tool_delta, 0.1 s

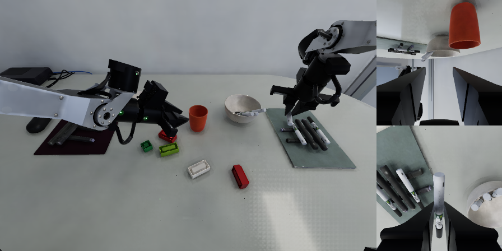R 330 331 381, 7 98 18, -94 0 35, 13. L -17 304 338, 74 51 45, -52 -1 86, 37. Camera 463, 0 71 70, 100 0 0

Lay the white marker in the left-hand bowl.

R512530486504499518487 L495497513507496504501
